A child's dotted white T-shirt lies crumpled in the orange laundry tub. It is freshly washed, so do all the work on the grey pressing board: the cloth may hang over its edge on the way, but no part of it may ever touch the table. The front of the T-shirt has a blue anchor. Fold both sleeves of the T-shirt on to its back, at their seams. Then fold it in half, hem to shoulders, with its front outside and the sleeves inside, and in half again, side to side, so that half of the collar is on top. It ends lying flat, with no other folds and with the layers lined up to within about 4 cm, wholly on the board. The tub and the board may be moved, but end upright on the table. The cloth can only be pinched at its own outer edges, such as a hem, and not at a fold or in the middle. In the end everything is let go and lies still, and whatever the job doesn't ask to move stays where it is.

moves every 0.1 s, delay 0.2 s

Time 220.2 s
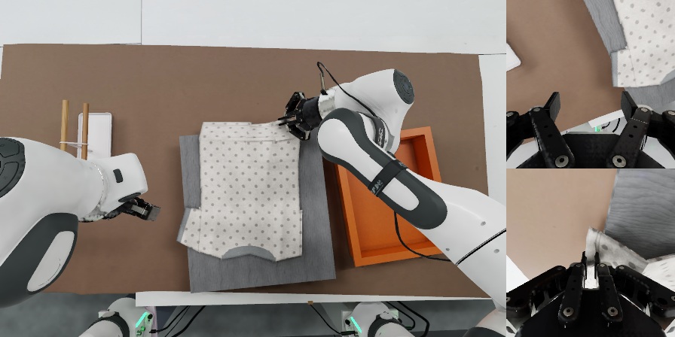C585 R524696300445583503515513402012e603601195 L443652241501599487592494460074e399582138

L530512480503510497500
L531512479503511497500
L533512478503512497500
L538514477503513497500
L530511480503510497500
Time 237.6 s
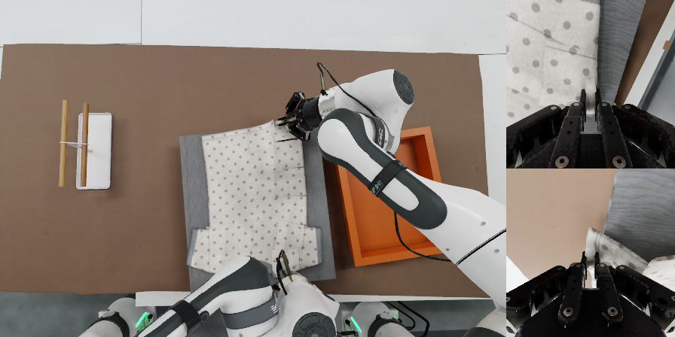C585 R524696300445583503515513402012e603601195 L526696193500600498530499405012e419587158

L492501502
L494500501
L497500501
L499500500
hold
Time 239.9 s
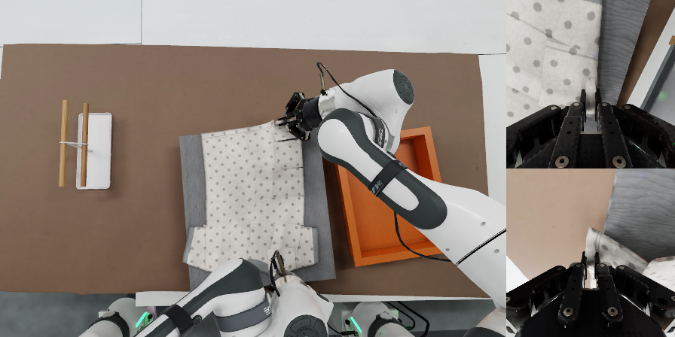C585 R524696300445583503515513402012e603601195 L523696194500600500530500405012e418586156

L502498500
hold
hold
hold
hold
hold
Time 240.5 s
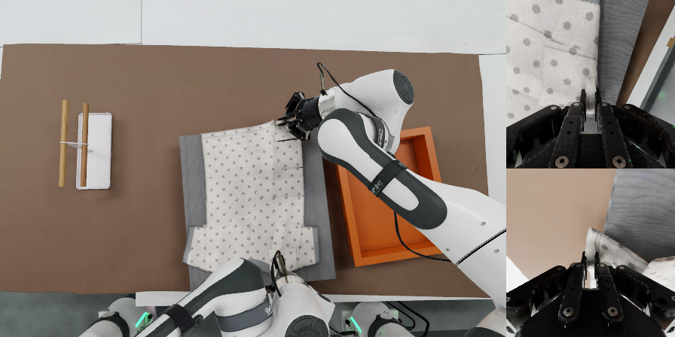C585 R524696300445583503515513402012e603601195 L524696194501600500530500405012e418586156

R500500500500500500533 L499500500500500501532
R500500501500500500533 L499500500500500501532
R500500500500500500533 L499500500500500501532
R500503499500499500520 L498500500500500501522
R500502501500500500507 L498500500500500500509
R500502501
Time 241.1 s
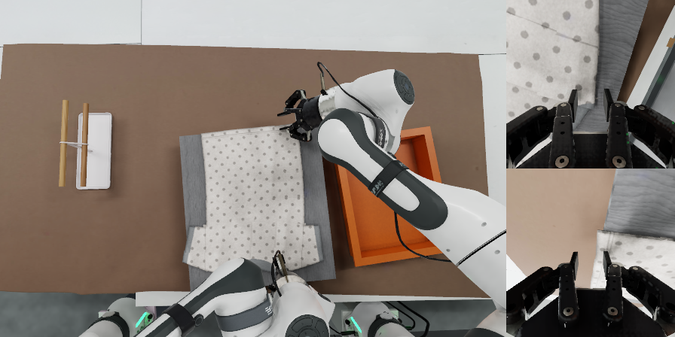C585 R523696300444583503515513402044e603601195 L524696194500600500530500405044e418586156

R500502501
R500502501
R500502501
R500502501
R500502501
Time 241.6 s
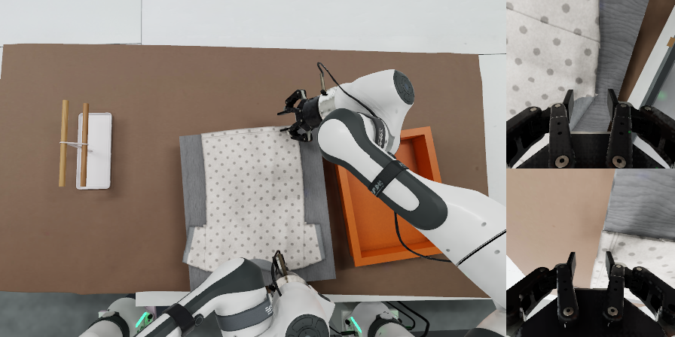C585 R523696300444583503515513402044e603600194 L524696194500600500530500405044e418586156

R500502501
R504494501 L499492500
R508487502 L499485500
R516476496502497498500 L493473502500498500500
R523465491504495497500 L486464503500495500500
R526463481508490495500 L473466506501491500500
R526466471510487493500 L463471508502487500500
R520474473510489493500 L464481508502489501500
R518480468510487493500 L458490508502487501500
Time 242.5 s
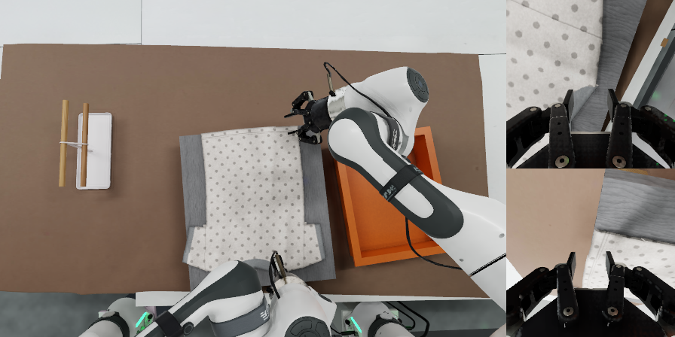C585 R530690295447585500525515404044e604596189 L521687195501600498537498407044e415585152

R518483465511485492500 L454496507502485501500
R516485471510487493500 L458499506502486501500
R518484469510486493500 L455498507502484501500
R519482467511485493500 L453497507502483500500
R516482472510486494500 L457497506502484500500
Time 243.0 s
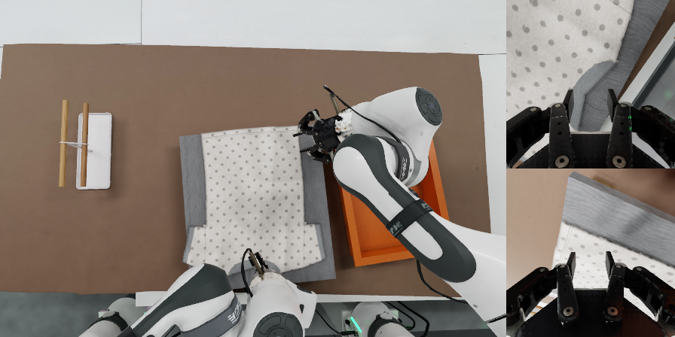C585 R536688281456590499543520412044e602588176 L509684198500600498549498413044e409583144

R517481470510485493500 L454497506503483501500
R518480467510484492500 L452496506503482501500
R515480473509486493500 L457497504503484501500
R516479471510485493500 L455497506503484501500
R517479469510484493500 L452497506502483501500
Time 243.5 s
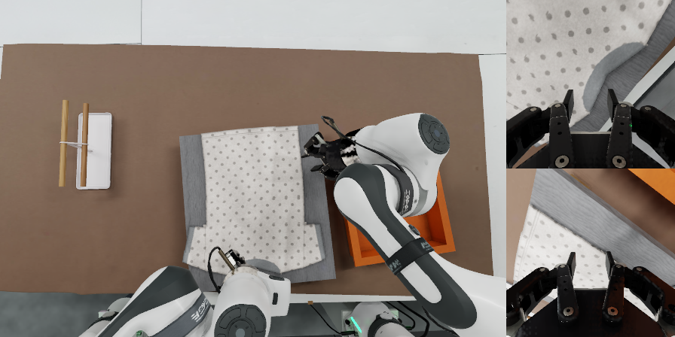C585 R543688267464593497563522425044e599583162 L497683201501600498564498423044e403582136

R514479474509486494500 L457498505502485501500
R515479471509485493500 L455498506502483501500
R516478469509483493500 L454497506502482501500
R513478474509484494500 L459498504502484501500
R513477471509483494500 L456498505502484500500
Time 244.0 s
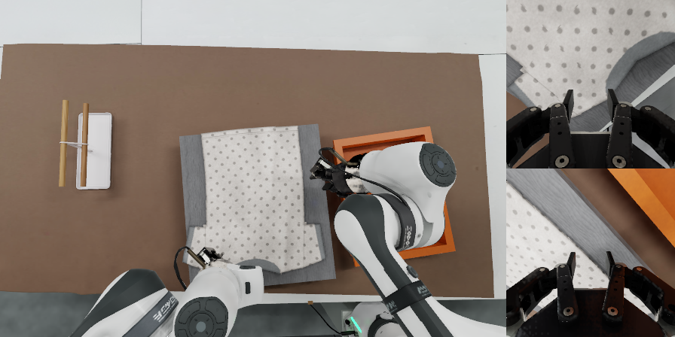C585 R549687254474596496578519441044e595581148 L484682204500600498576498435044e398583128

R513476468509482494500 L454498505503483500500
R510477473508484495500 L458498504503484501500
R512476471508483494500 L456498504502483501500
R513476469508481493500 L454497504502482501500
R511477474508483494500 L459498503502484501500
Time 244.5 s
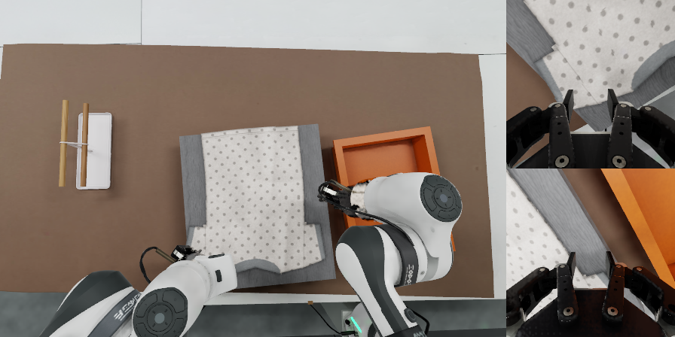C585 R555686240482598496590515459044e592582133 L472681207501600498586499449044e394584121

R513476472508482493500 L457498504502483501500
R515476471508481492500 L457498504502483501500
R514477474507482492500 L460499503502484501500
R513477477507484493500 L462499503502485501500
R511477482507486494500 L466500501503487501500
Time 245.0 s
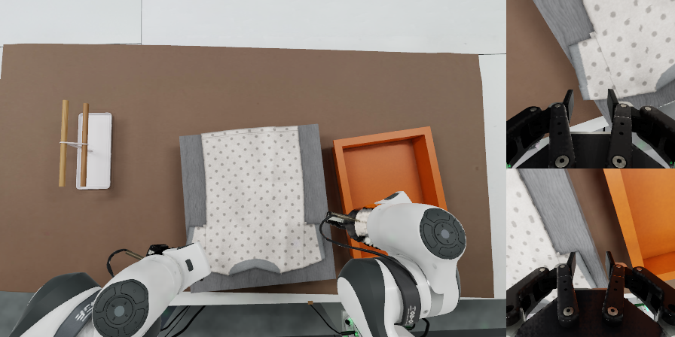C585 R561685227490599495598509480044e592584119 L459679210501600498593498464044e392586115

R509478486507487495500 L469500501503488501500
R507478489506489496500 L473500500502490502500
R505478493506490496500 L476500499502491502500
R503478496506492497500 L479500499502492502500
R502479499506493497500 L481501499502493502500
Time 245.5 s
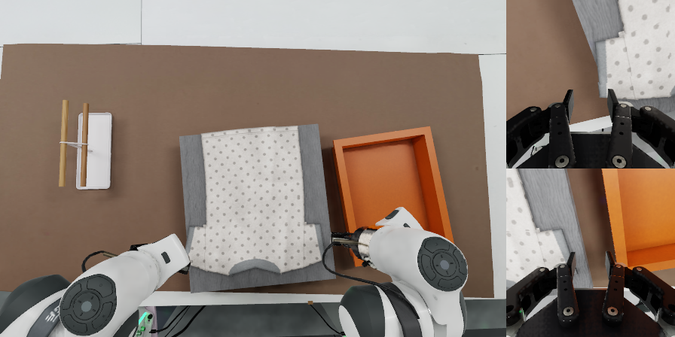C585 R565684218496600495600504493044e593587109 L451679211502600498597498474044e391587111

R501479499506493498500 L481501499502493502500
R501479499505493498500 L480501499502493502500
R501478498505493498500 L480501500503493502500
R501478501505494498500 L482501499503494502500
R499478503506495498500 L484501498503495502500
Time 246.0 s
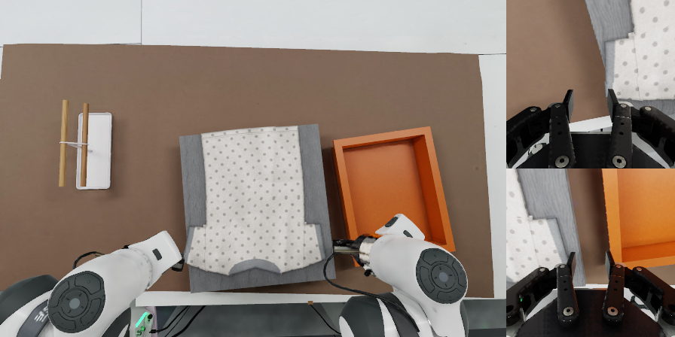C585 R566684215499600495600501499044e593589105 L449678212502600498598498479044e391588110

R498479506506496499500 L486501498503495503500
R498479507506497499500 L487501498502496503500
R498479507506497499500 L488502498502496503500
R498479508506497499500 L488502498502496503500
R496481507505498500500 L489501499502497502500
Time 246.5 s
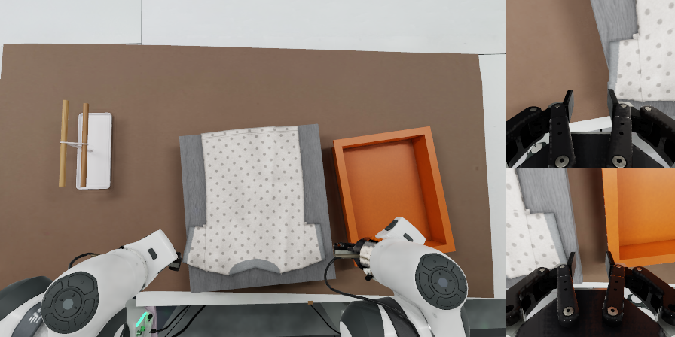C585 R567683214500600495600500501044e594590103 L447678212502600498598498481044e391589109

R496485506504498500500 L492501499502498502500
R497492504 L495500499502499502500
R499498502 L498500500
hold
R500502500
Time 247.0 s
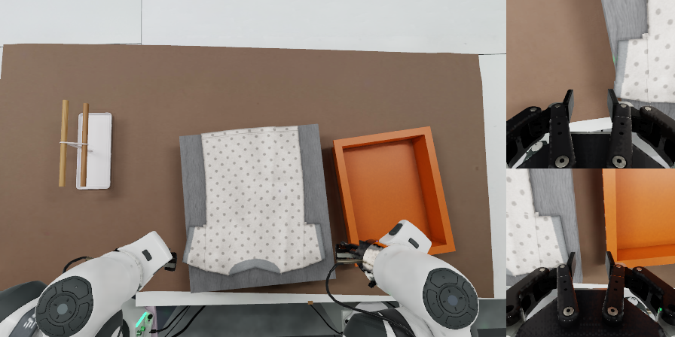C585 R566678216500600501600500504044e596591101 L445679211501600500599499484044e391590106

R500502500
R500502500
R500502501
R500502501
R500502501
R500502501
R500502501
R500501502
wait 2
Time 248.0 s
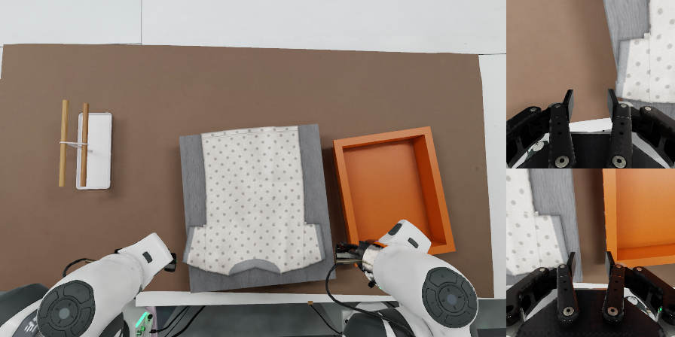C585 R566679215500600500600500504044e596591101 L444678211500600500599500484044e391590106

R500499502
R500499502
L501499502
L501499502
L501498502
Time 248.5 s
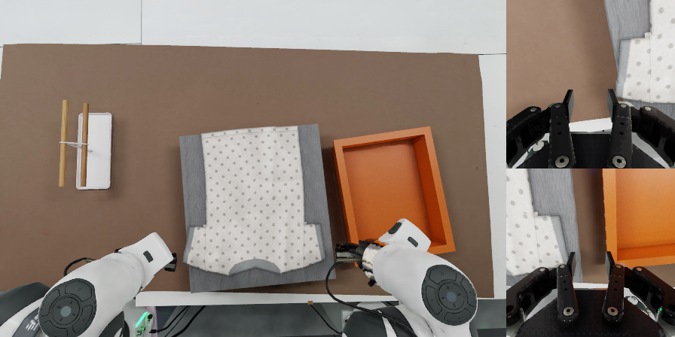C585 R566679216500600500600500504044e596591101 L444679211500600500599500484044e391590106

L501498501
hold
hold
hold
hold
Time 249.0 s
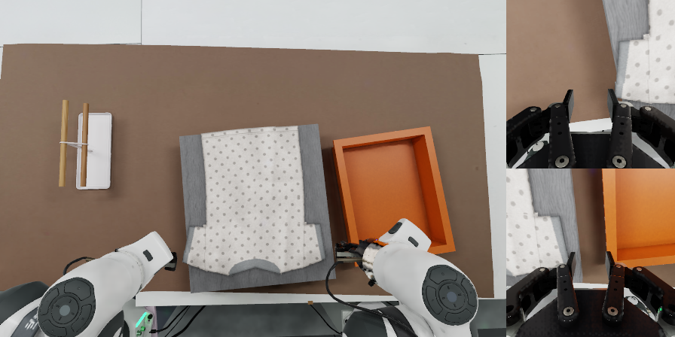C585 R566679216500600500600500504044e595590102 L445678212500600500599500484044e392589107

R492501501500499500500 L507502501
R486502502500497500500 L514503503
R472506503500494500500 L528506506
R462509503500493500500 L538509507
R462510502500493501500 L540510506
R466515501499494502500 L535516503
R474518500499496503500 L527519501
R479519499499497503500 L521520499
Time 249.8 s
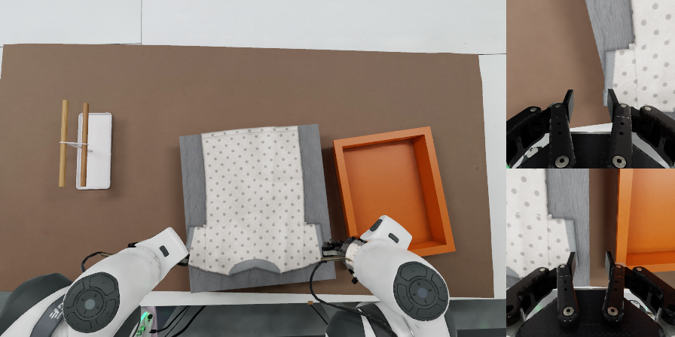C585 R558681217503600500599497511044e595588106 L453681215499600501598501482044e394587113

R482518498499498503500 L517518498
R484516496499498503500 L515514497
R487514495 L512512496
R489513495 L509511495
R491513494 L507511494
